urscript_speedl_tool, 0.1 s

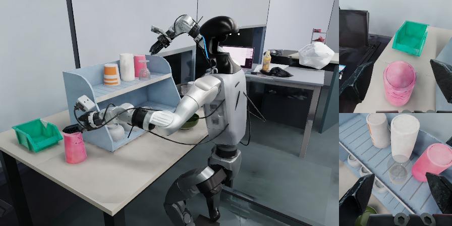R -88 184 1256, -76 65 -10, -13 0 99, 76. L -354 384 833, -92 31 23, 23 -1 97, 83. Camera 528, 0 37 93, 100 0 0

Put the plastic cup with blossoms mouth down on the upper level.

speedl(in_tool([0.000, 0.000, 0.000, 0.00, 0.00, 0.00]), a=5) # right
rq_move(23) # right
speedl(in_tool([-0.002, 0.007, 0.007, -0.05, -0.03, -0.10]), a=5) # left
rq_move(0) # left
